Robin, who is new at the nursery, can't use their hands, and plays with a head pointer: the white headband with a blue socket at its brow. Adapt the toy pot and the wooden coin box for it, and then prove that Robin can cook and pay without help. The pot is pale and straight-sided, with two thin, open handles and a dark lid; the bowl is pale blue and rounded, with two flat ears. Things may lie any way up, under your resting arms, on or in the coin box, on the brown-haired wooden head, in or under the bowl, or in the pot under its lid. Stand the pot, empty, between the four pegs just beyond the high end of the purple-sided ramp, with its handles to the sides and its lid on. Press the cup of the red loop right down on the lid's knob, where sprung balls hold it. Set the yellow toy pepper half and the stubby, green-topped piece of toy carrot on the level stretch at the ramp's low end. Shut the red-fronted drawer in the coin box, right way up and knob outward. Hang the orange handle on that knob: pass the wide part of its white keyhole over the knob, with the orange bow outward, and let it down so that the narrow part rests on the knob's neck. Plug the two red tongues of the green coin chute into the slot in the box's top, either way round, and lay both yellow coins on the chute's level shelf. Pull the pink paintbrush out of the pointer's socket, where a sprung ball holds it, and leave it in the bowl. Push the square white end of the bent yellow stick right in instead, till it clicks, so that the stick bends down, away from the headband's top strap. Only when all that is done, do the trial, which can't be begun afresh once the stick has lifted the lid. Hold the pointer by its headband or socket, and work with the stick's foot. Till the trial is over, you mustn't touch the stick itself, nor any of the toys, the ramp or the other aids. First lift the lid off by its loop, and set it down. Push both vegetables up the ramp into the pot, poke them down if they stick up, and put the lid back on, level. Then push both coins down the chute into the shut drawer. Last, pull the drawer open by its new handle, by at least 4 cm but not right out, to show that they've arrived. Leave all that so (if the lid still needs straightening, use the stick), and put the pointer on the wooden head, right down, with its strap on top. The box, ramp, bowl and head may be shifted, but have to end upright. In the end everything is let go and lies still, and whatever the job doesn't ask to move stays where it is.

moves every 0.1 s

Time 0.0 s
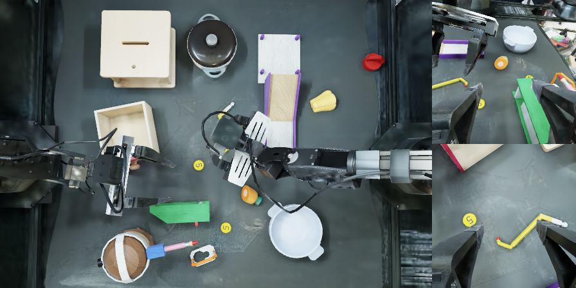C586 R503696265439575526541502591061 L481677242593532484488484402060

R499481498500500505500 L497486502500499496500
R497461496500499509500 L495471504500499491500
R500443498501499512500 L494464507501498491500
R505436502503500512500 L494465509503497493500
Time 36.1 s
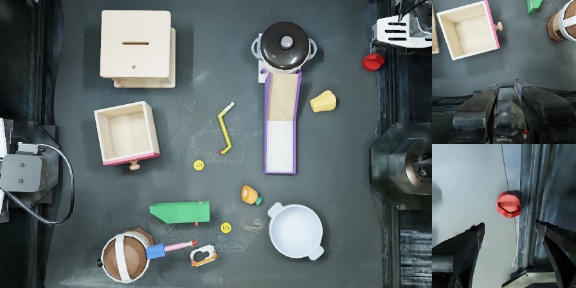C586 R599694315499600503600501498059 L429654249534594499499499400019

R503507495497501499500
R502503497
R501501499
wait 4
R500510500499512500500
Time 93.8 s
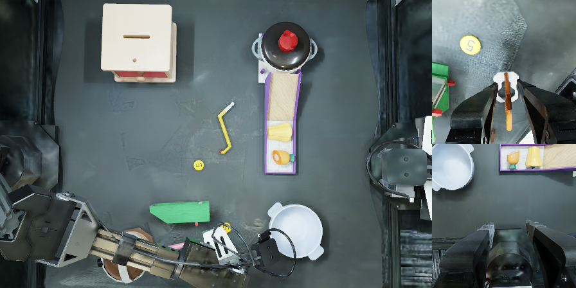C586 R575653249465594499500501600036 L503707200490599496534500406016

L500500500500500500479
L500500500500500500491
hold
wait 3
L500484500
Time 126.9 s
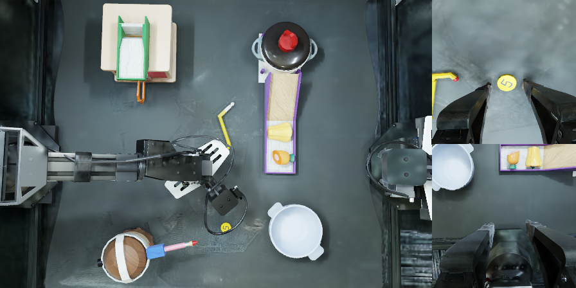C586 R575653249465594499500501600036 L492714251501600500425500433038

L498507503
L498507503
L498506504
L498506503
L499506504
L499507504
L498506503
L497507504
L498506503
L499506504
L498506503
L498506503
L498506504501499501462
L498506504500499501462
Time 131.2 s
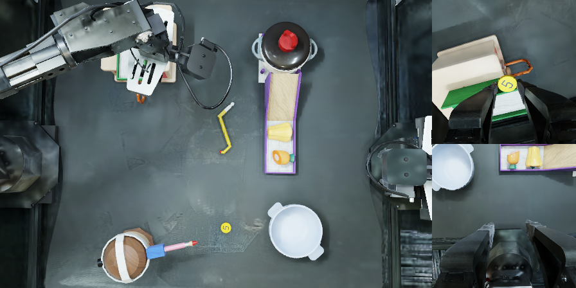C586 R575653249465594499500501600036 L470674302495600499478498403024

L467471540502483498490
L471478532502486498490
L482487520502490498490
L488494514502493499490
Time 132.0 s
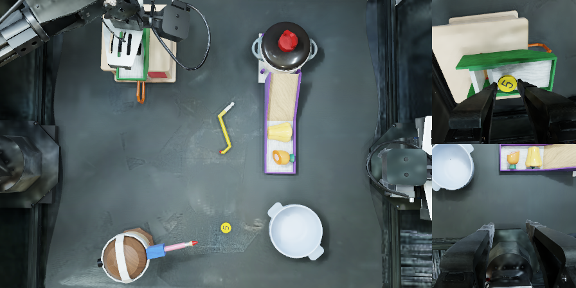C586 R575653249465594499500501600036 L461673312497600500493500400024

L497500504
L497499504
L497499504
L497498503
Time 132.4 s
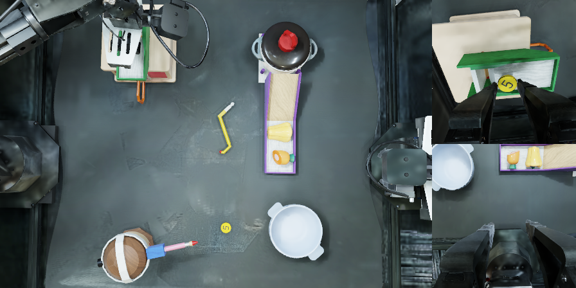C586 R575653249465594499500501600036 L460673312497600500494500400024

L499498502
hold
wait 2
L499505500501500498490
L498511499501501496490
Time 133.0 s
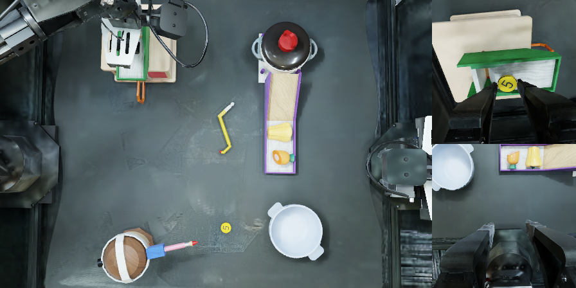C586 R575653249465594499500501600036 L460674312498600500495500400024

L498513500501501497490
L498511501
L500507500
L500503500
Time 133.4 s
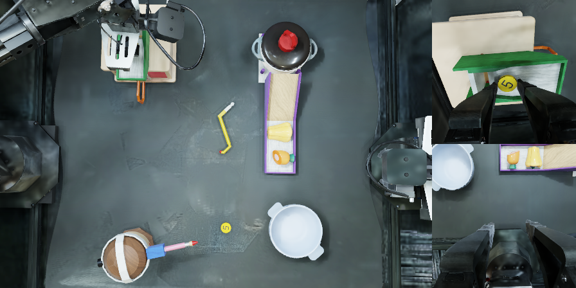C586 R575653249465594499500501600036 L459678312500600501495501400024

hold
hold
hold
hold
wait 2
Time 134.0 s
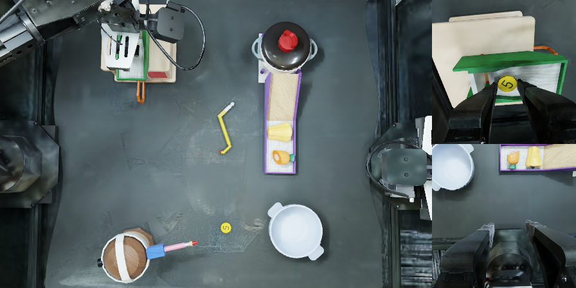C586 R575653249465594499500501600036 L459678312500600501494501400024

hold
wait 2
L500501500499500500515
L499501500499500500515
L500501500500500500513
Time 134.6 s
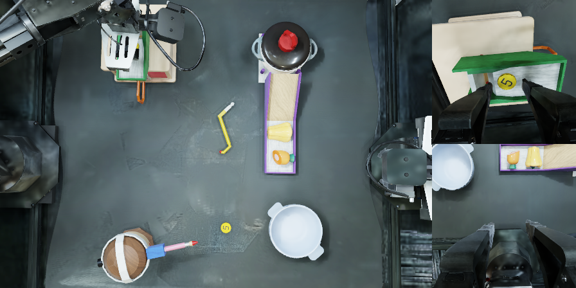C586 R575653249465594499500501600036 L460678312500600501494501400037

L499501502
hold
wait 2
L500485500
L500470499
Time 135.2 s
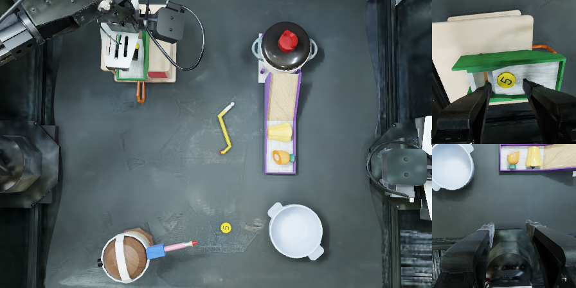C586 R575653249465594499500501600036 L459676312499600500494500400038

L501460499
L502457500
L508466497502503497500
L513475494501505497500
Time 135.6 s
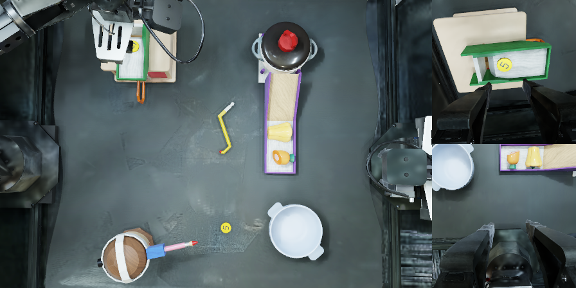C586 R575653249465594499500501600036 L459666312499600500493500400038

L526488483500512497500
L538497474499518496500
L550509461498525496500
L556514454497529495500
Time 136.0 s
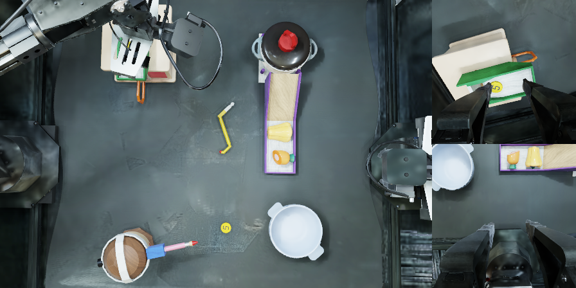C586 R575653249465594499500501600036 L471667303502600497472498404038

L557518447497530495500
L555517444497529495500
L550517440497529495500
L547517437496529495500
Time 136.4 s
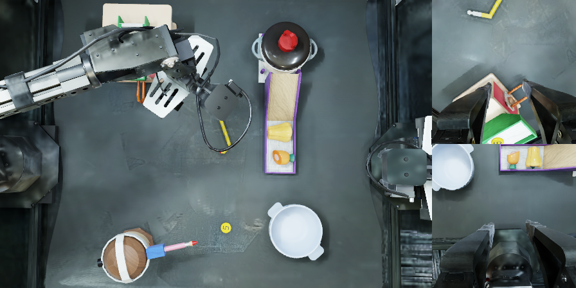C586 R575653249465594499500501600036 L488675285504600492440496420038

L542517434496528495500
L539517432496527495500
L535517429496527495500
L531518427496527495500
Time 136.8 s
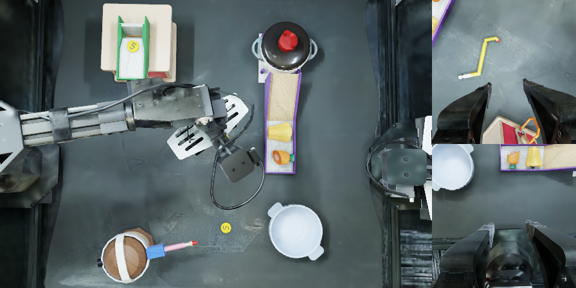C586 R575653249465594499500501600036 L500683263504599485417495444038

L526518426496526495500
L522518425496526494500
L517518424496526494500
L514517423495525495500
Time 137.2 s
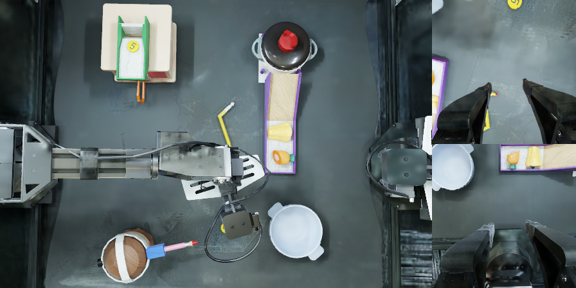C586 R575653249465594499500501600036 L506692238502598480404496473038

L509516429496522496500
L506514436496520496500
L504512453497514496500
L503511466497509497500
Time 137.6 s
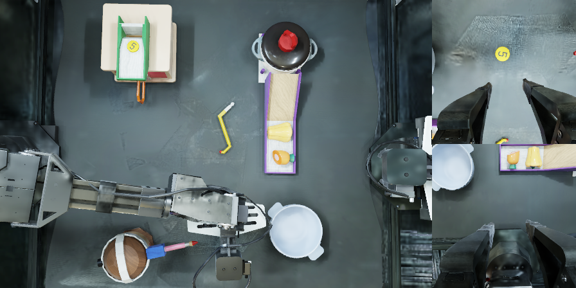C586 R575653249465594499500501600036 L507699219500597476400498494038

L504514478498504497500
L503519483499503498500
L501513488
L498506490
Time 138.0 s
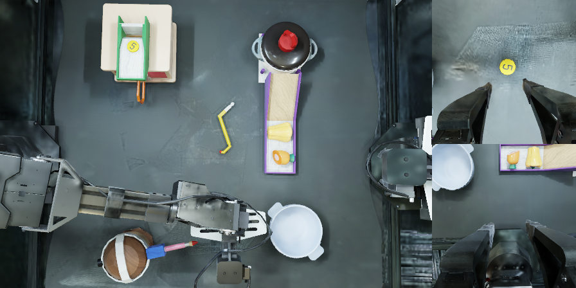C586 R575653249465594499500501600036 L509705216501597475400500496038

L498498492
L498497493
L497498494
L499498495
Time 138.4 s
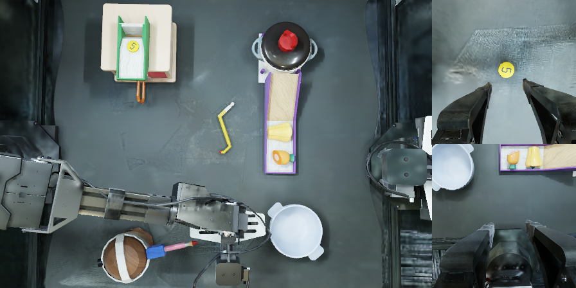C586 R575653249465594499500501600036 L508705215500597475400500497038

L499497496
L501497498
L501496500
L501497500
hold
L500507498
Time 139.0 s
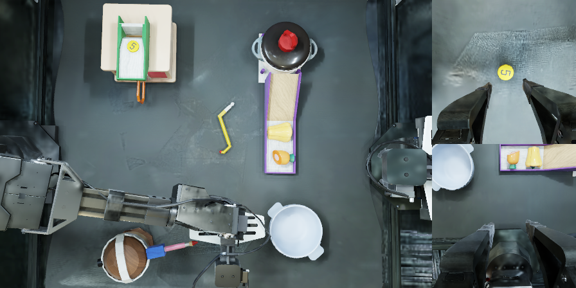C586 R575653249465594499500501600036 L508705214501597475400500497038

L501516495500499500500
L501520494
L499524494
L499521496
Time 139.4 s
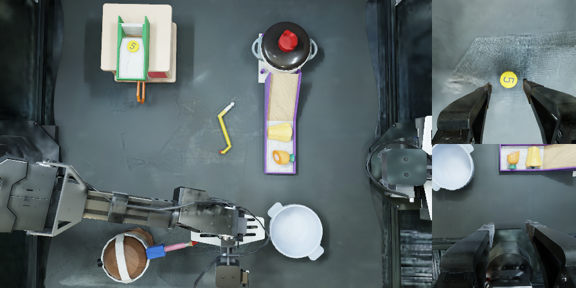C586 R575653249465594499500501600036 L509710213502597474400501497038

L498520499
L498515500
L498511500
L499507500
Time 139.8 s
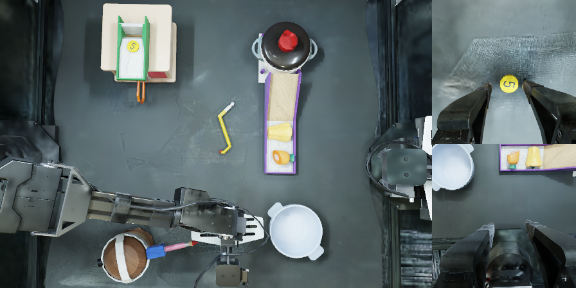C586 R575653249465594499500501600036 L509712212502597474400501496038

L498507500
L498506500
L499506500
L498505499
L499503501
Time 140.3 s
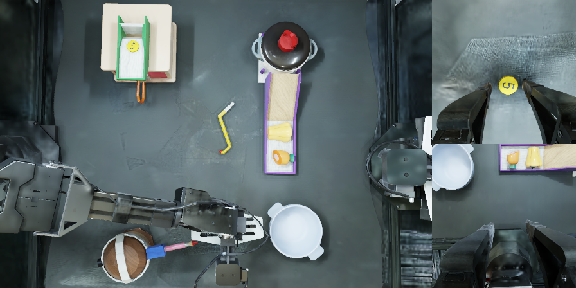C586 R575653249465594499500501600036 L509714212501597475400500496038

L500502501
hold
L500502500500500500463
L500501500500500500463
